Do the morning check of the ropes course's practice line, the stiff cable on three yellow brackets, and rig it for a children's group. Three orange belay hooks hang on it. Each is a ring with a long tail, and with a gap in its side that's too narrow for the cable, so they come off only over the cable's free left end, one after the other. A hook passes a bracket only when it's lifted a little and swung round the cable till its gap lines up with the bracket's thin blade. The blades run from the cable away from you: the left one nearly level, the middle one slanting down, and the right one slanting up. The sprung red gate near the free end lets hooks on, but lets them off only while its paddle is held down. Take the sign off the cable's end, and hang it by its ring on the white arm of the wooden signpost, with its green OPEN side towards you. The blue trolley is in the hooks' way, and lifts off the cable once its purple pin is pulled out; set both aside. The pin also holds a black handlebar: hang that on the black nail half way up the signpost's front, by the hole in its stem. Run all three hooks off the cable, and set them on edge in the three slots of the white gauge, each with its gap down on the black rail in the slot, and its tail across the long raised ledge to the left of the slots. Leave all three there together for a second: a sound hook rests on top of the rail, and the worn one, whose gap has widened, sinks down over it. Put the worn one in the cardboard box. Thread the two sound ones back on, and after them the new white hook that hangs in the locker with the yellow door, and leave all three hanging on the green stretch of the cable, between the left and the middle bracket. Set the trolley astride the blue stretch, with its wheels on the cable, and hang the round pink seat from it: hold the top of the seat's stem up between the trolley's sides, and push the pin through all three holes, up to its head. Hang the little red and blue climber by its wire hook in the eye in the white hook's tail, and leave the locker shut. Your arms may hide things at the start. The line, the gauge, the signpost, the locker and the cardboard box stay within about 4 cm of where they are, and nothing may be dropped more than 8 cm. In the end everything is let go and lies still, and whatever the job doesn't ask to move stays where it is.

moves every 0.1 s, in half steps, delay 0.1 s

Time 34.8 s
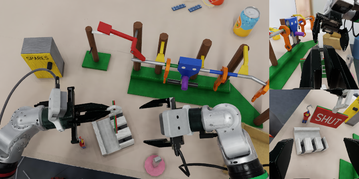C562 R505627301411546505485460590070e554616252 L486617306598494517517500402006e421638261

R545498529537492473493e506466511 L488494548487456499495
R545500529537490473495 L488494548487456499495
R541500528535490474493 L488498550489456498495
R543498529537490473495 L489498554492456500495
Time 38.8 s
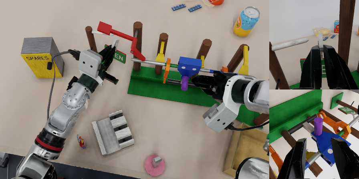C562 R536622323448570549426434514035e551597264 L485625356550493586587509451006e441639275

L500506539
L497512531
L498508529
L499502523
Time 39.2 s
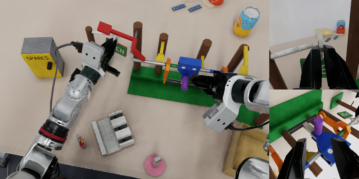C562 R536622323448570549426434514035e551597264 L486625363549493587587510451006e444636279

L498506511
L489504505
L480502504
L473502506499500496495
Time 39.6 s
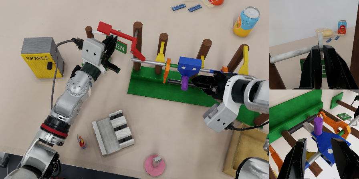C562 R536622323448570549426434514035e551597264 L485626363549493587587510451006e444635280

L471504506499500494495
L475506506496498493495
L475506506496498491495
L476506503496498491495
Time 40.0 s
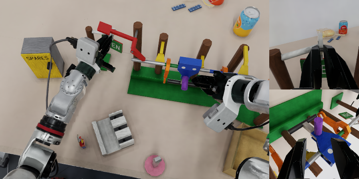C562 R536622323448570549426434514035e551597264 L482626364549493587587508451006e443635280

L476504503497500488495
L476506503497500488495
L480504504498500490495
L486506503497498495495
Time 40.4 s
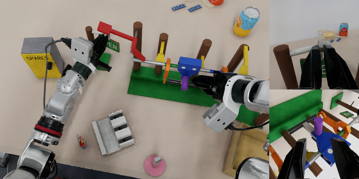C562 R536622323448570549426434514035e551597264 L479626365549490587587503451006e442636280

L490504502
L494504501
L494504501
L494504501
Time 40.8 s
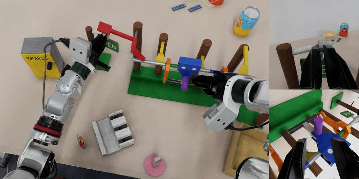C562 R536622323448570549426434514035e551597264 L479626365549491587587502451006e442636280

L496504501
L496504501
hold
hold
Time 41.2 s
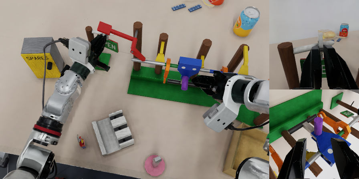C562 R536622323448570549426434514035e551597264 L478627365549491587587501451006e442636280

hold
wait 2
L500504500
L500508500
L502506500
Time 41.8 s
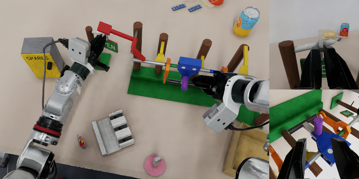C562 R536622323448570549426434514035e551597264 L478627365548491587588501452006e442636280

L502502500
L504504499500500500517
L504504499500502500517
L504502499500500500513
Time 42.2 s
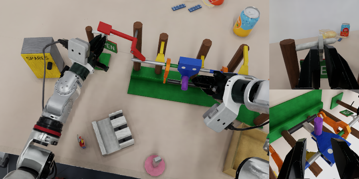C562 R536622323448570549426434514035e551597264 L478627365548490587587501451020e442636280

hold
hold
hold
hold
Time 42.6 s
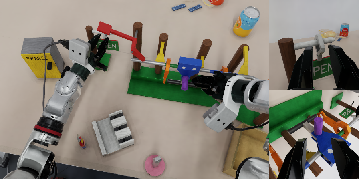C562 R536622323448570549426434514035e551597264 L478628365548490587588501452021e441637278

L490504472500502502500
L477508444501502506500
L481500451
L505486458510504516500
L523490456514504528500
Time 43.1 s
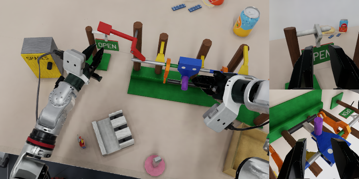C562 R536622323448570549426434514035e551597264 L476629356550492586587507450021e436640272

L530500450517504539506
L535500453517504541506
L536500457518506543507
L536502457518506543500
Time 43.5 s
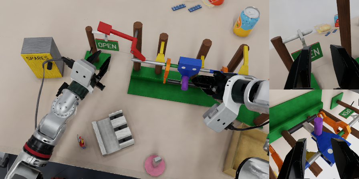C562 R536622323448570549426434514035e551597264 L482629348555496583580532449029e433641270

L534504458516504544500
L536506457516502544500
L535508462516502544500
L537510463518502545500
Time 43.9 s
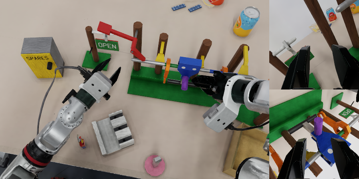C562 R536622323448570549426434514035e551597264 L490630340558503581566556450030e432640271

L540508467520500545500
L542510468520500543500
L543514472520498543500
L544516476520498543500
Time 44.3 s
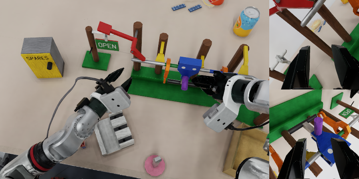C562 R536622323448570549426434514035e551597264 L497631335559508581551574455030e434638274

L549520479520496543500
L549522481520494543500
L552530486518492545500
L551532489520492545500
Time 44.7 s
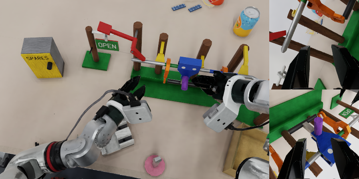C562 R536622323448570549426434514035e551597264 L509634330556514582528590466030e442636279

L546532494520492543500
L540528497518492537500
L533522499515494530500
L515514503510494518500
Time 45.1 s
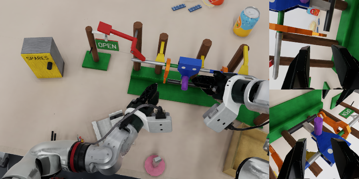C562 R536622323448570549426434514035e551597264 L517639328551517584509596474030e451633282

L510508506509494514500
L513504505509494512500
L517502502509496512500
L513502503509496512500
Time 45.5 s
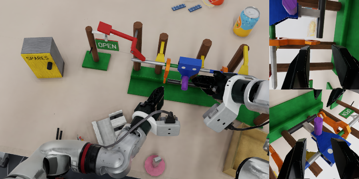C562 R536622323448570549426434514035e551597264 L520641327549518585502597478030e456632282

L511500504508496510500
L513500503508496508500
L511500506508496508500
L510498506508496508500
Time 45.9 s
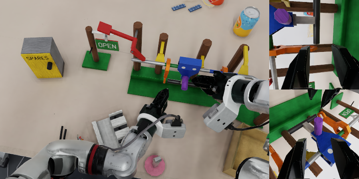C562 R536622323448570549426434514035e551597264 L522642327548519586497598480030e459632282

L504496507507498505500
L499494506
L497492507
L497492507
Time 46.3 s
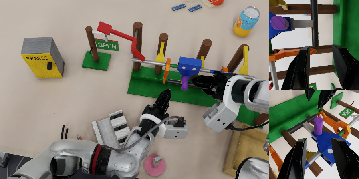C562 R536622323448570549426434514035e551597264 L523642327547519586495598481030e460631282

L497492505
L497494505
L499496504
hold
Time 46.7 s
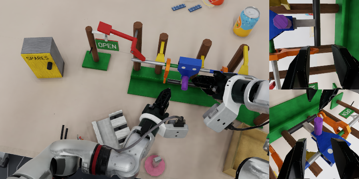C562 R536622323448570549426434514035e551597264 L522641328547517587495598483030e460631282

hold
hold
hold
R490512510 L511502514
R482520518502500500500 L518502527502500500500
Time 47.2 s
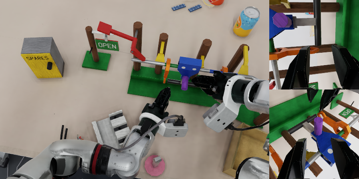C562 R535623324447569549426434514035e550598265 L523641329547516587496599484030e461631282

R478526521 L521502532504500499500
R483524518 L517506529
R487514513 L511506520
R492514510 L508506519500500500500
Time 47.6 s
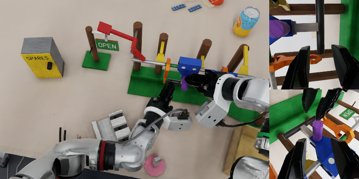C562 R532626327448569550426434513035e549600266 L526641333547515587496599486030e463630281

R492514508 L509504514
R490516510 L511504514
R490518508e500498500 L509504514
R492518508500500500500e500496500 L509504514
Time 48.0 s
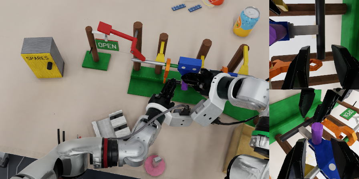C562 R531628328448569550426434514035e549600266 L527642336547514587496599486030e465629281

R492512508 L509502512500502500500
R491506506 L506502507
R495500503 L503502503
R496500501
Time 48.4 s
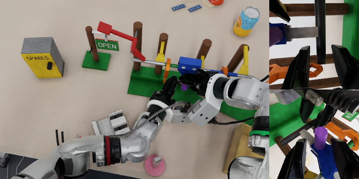C562 R530629329448569550426434513035e549600266 L528642338547514587496599487030e466628281

hold
hold
hold
hold
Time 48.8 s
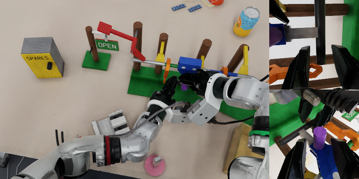C562 R530629329448569550426434513035e549600266 L528642338547514587496599486030e466628281

hold
hold
hold
hold
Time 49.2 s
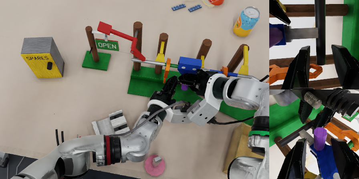C562 R529629329448569550426434513035e549600266 L528642338547514587496599486030e466628281

R498500500500500500465 L500500500500500500470
R500500500500500500465 L500500500500500500470
R498500490500500500480 L500500500500500500483
R498500480500500500486 L498504500500500500489
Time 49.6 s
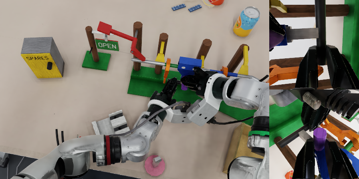C562 R529629329448569550426434513014e549601265 L528642338548514587496599486012e466628281

R494496473502498500486 L498502500500500500489
R495500468500498498486 L498502500500500500489
R493498469
R493498469
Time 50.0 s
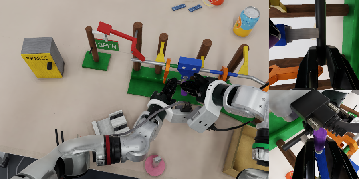C562 R529630324447569550426434513014e553604261 L528642338548514587496599486012e466628281

R494498481
R496494493
R525488491501502496490e508480488 L502518500498500500490
R551484481500502492490 L502536500
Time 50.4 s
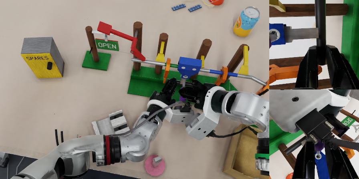C562 R530629320448569550425435513014e555603257 L528644338548514587496599486012e465629281

R554510474495502479490 L494536483488506503490
R542538476491502467490 L488522464480512504490
R530550479492502463490 L486486444480518504490
R527548484492504463490 L483460434484516503490
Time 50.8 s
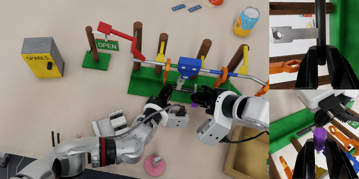C562 R535633317459578547417447515014e556602255 L525648334551524583492597477012e461630282

R522538489494504471490 L486454444490512500490
R520534489496504470490 L476454448496506499490
R524540487495504468490 L461456453500502500490
R522534489496502470490 L458458460
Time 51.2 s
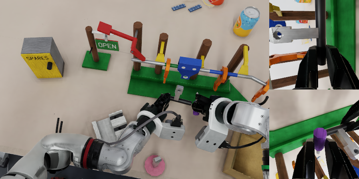C562 R538640314473586545409463517014e557603253 L521642324555529578489596473012e454629286

R523532491496502472490 L448472487503500503490
R525534491496504472490 L436486514501498506490
R524536489496504470490 L426490528501498506490
R524538489496504470490 L435492529501502504490
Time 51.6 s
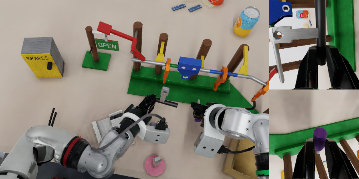C562 R540646312487590542404478519014e557604252 L509639324552531579485595473012e444626288

R524540489496504470490 L435496533501502504490
R522540489494504471490 L438498536501502504490e427494485
R521546491496502474490 L437496538501500504490e430492480
R517554494497502478490 L435496541501500504490
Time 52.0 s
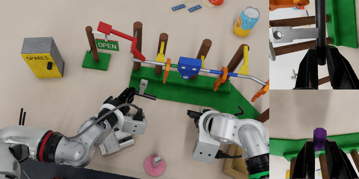C562 R542653310501592539402493520014e557607252 L496641330551534579480594473012e431623287

R520558496498502482490 L437492540503502503490
R515542501499502488490 L435496541503500503490
R515528501500502492490 L432498544501500504490
R515522501501502494490 L430498544501498504490
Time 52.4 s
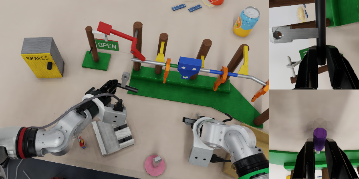C562 R543661310507592538402499520014e556611252 L484642337550536579476593473012e421620283

R512514499 L428498544501498504490
R510508500 L428498546501498504490
R510502500 L426500547501498506490
R508502500 L427502549
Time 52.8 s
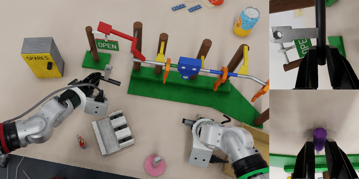C562 R543663310508592538402500520014e556612252 L472643344548538579471592473012e414615280

R508502500 L426506547503496503490
R508502500 L430506546500494502490
R508500500 L445502537502494502490
R506500501 L462510531502492498490
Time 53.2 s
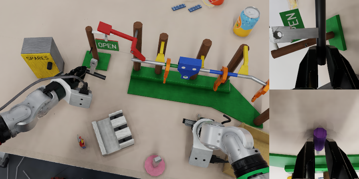C562 R544663310509592538402501520014e556612252 L462646350547540579468591473012e413613279

L475512528503490493490
L479518525501488494490
L480518521501490494490
L482514518501492496490
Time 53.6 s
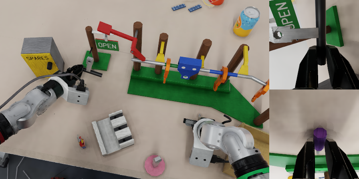C562 R544663310509592538402501520014e556612252 L460650352546538580472592472012e414615280

L483510518501492496490
L485510516501492496490
L485508516501492496490
L485508516501492496490
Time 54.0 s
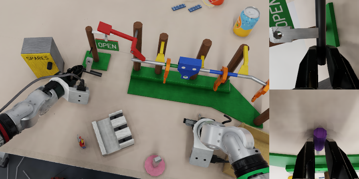C562 R544663310509592538402501521014e556612252 L460653354545537581474592472012e415617280

L485504514502492498490
L486500511502494498490
L488496509
L489496506
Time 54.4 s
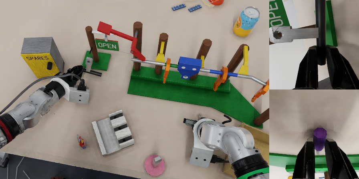C562 R544663310509592538402501520014e556612252 L459654355543537582475593471012e416618280

L491494506
L489494506
L491494506
L491494506
L495496503
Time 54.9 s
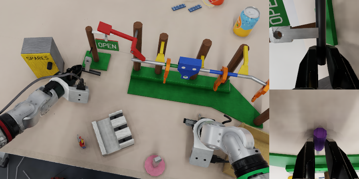C562 R544663310509592538402501520014e556612252 L458653355543536583476593471012e416618280

hold
hold
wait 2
R500500500500502500519 L502500510502500500490
R500500500500502500519 L505502521504498501490
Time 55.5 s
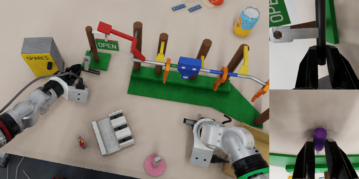C562 R544663310509592538402502521023e556611251 L457653357542536583477593471012e417618281

R495474489502500500515 L504502526
R491448479 L507500523504500501490
R480426492509498502500 L505500513
R469422509513498501500 L505500505
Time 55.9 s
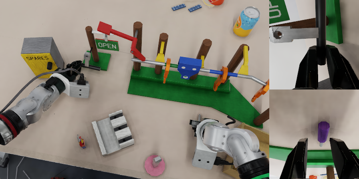C562 R544654308511591540402503521031e557608250 L458654360541534584479594472012e419619282

R471432517515498501500 L506500501
R474434522516498500512 L506500501
R473432528520498500512 L506500501
R472430533520498500507 L504500501
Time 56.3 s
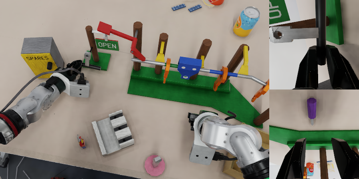C562 R540642312512586550402502520042e558605251 L458654360541534584478594473012e419619282

R472430533522500499510
R472428533522500499510
R472430531520498500506
R472430533520498500510
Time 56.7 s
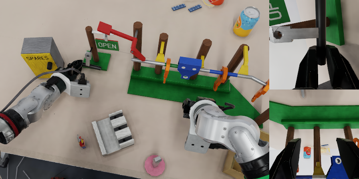C562 R537631317513579559402502520052e557602254 L458654360541534584477594473012e419619283

R472432533520498498509
R476436530518500498506
R484456520512500499500
R489466517511502502510
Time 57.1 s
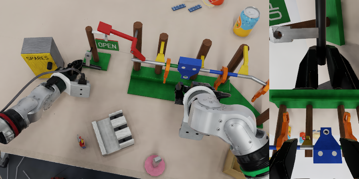C562 R532620322514572568402502518063e555599258 L458654360541534584477594473012e419619283

R489468517509500502509
R487464517511500502505
R489470515508500500500
R490478510506500499500e497480505
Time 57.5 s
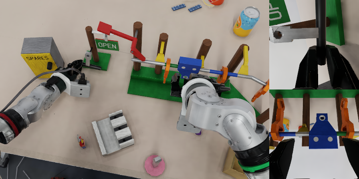C562 R531615324514568572402501518069e554597259 L458654360541534584477594473012e419619283

R492480510506500501500e497480503
R495486507504502501500
R492490508502500502500
R492484510504500501500
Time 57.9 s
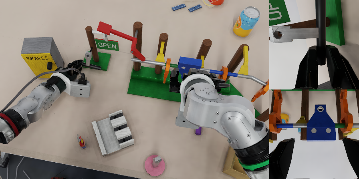C562 R530612325515566574402501518069e553595260 L458654360541534584477594473012e419619283

R492486508
R495492505
R497496503
R496500501
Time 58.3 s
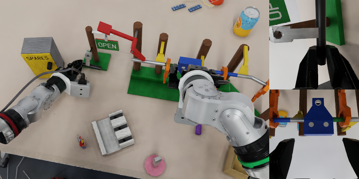C562 R530611326515565574402501519069e553595261 L458654360541534584477594473012e419619283

R496500501
R496498501
R496500501
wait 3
L502500500
L502500502
hold
